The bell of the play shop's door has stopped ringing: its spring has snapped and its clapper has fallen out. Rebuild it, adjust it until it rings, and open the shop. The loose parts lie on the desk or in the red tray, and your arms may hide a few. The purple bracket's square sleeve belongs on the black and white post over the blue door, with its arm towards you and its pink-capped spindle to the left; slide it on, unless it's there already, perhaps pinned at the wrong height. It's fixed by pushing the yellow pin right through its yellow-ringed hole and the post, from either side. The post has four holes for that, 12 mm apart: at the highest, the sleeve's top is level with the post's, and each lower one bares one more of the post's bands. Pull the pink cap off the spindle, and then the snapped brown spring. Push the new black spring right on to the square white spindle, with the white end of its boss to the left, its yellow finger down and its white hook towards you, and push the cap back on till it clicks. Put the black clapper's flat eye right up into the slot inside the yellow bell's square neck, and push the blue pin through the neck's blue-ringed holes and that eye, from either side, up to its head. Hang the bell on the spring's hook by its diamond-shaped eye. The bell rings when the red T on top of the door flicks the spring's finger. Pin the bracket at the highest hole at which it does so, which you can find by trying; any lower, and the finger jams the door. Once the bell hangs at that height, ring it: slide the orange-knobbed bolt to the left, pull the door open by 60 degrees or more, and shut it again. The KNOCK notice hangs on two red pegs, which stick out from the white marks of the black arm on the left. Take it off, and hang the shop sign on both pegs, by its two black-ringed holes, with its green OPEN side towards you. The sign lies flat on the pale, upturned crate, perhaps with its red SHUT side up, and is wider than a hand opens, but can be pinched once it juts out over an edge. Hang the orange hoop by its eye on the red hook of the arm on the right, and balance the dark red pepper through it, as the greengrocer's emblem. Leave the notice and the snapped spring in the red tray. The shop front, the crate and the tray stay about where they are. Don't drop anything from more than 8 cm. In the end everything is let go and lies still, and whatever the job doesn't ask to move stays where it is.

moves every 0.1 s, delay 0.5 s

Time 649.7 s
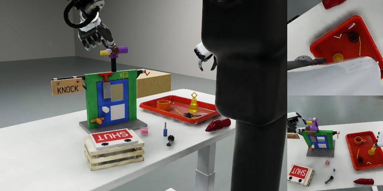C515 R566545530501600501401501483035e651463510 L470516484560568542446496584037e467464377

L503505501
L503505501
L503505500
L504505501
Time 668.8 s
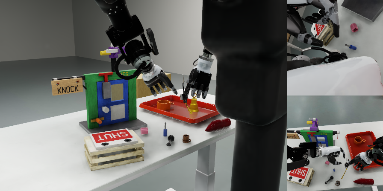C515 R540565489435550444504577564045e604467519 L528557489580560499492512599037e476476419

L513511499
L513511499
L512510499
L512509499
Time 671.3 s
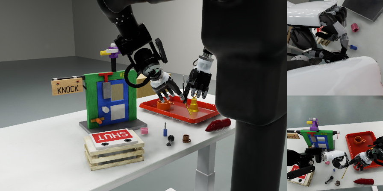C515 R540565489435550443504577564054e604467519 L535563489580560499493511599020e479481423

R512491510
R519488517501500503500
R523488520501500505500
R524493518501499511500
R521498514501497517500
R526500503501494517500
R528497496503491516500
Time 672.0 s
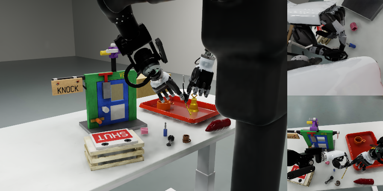C515 R543563491435550443503577564054e608465519 L535563489580560499493511599020e479481423

R525498491507486515500 L498491501503500500490
R522502490511483515500 L496482502506501499490
R515508489514481514500 L492462505513502497490e485491480
R509513491517480514500 L489447508518502496490e481490473
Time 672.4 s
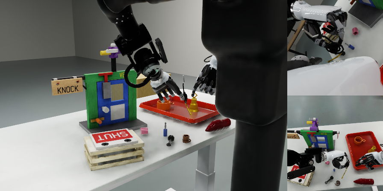C515 R551561497430538440484574565054e623465519 L535563489580560499493511599020e479481423

R504516491519481512500 L484440509521500495490
R502518491520482510500 L484437510522500495490
R500516490520485508500 L481436512522500497490
R499514491520488507500 L477437512522499500490e488493471
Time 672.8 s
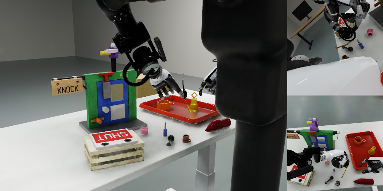C515 R560561494438532428453558567054e633467518 L535558489581559501495505600020e477479420

R498511491518491505500e497515501 L469439510522496502490e488497468
R496510492518493504500e505518499 L462447506520493501490
R496507496514498503500 L455451504520491501490
R497506496509500501500 L452454503521490500490
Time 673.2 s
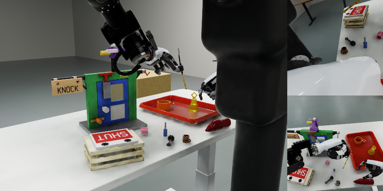C515 R561567491452545424427528562054e630473520 L530534492585551516496476597020e471475410

R498503497504500500500 L445460500518487499490e495515468
L442465498515485498490e496518468
Re514505496 L435479493511483499490
Re518506495 L435480492510483500490
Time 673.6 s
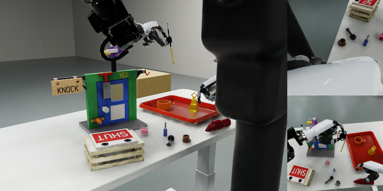C515 R560571489458562433418505557054e628479520 L518509495583544535492447584020e467474399

R502500502 L434486489508483503490
L434494485506482506490e501510475
R499498501 L436509480502482510490e503519471
Re517507494 L439528476497481511490
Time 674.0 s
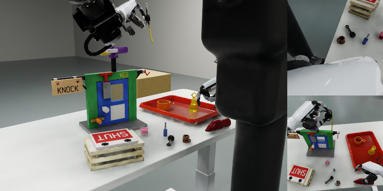C515 R559572487458565437417501556054e630482520 L497492495575531559478427565020e466477388

Re520509493 L452548473493484508490
R503502502 L464556472492488504490
L482565474489492497490
L496565478489494492490
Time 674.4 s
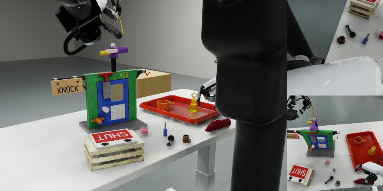C515 R559572488458565437418502557054e633483519 L472485490556527578470418549020e466480379

Re514507494 L510550486492497492490
Re515508493 L516538493494499493490
R502502501 L518519502497500496490
L518506508e506514499
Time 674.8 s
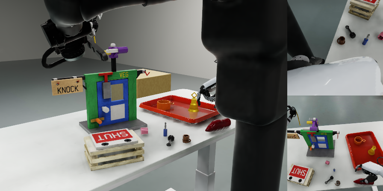C515 R559572488458565437418502557054e637485517 L456502480536539585469419550020e469489369

L512499506e505511499
L506504501
L502502500
hold
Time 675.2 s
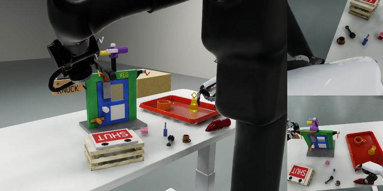C515 R559572488458565437418502557054e640486516 L458520476536545582460428557020e471495365

hold
hold
Le507512495
Le515525492
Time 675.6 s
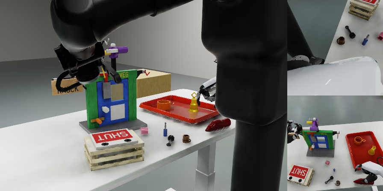C515 R559572488458565437418501557054e640486516 L462521477537545582460428557020e472498365

L502507498e520531491
L502506498e522532494
L502510498e525534496
L502513497497500499490e529536498
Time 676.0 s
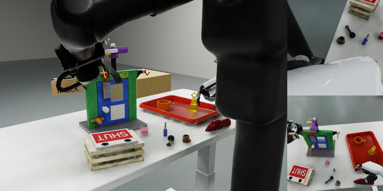C515 R559572488458565437418501557054e641487516 L462520478537544582460428557020e473499365

L499511495497499499490e532537500
L496509495497498499490e534537504
L495507495e536536508
L494505495e537535513
